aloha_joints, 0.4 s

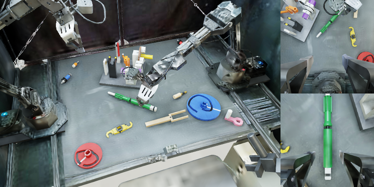R joints 11 24 3 -20 51 65, -50 18 50, 21 25 -94, 75 -67 -1, 50. L joints 6 -33 7 -2 93 4, 18 238 352, -1 -38 -92, -100 -1 1, 50. Camera -712 228 864, 64 -19 -74, -29 -96 0
[0.100, -0.569, 0.130, -0.043, 1.616, 0.069, 0.83, 0.197, 0.418, 0.060, -0.342, 0.896, 1.134, 0.82]

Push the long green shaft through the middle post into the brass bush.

[0.097, -0.571, 0.130, -0.038, 1.618, 0.069, 0.82, 0.187, 0.451, 0.066, -0.352, 0.853, 1.143, 0.82]
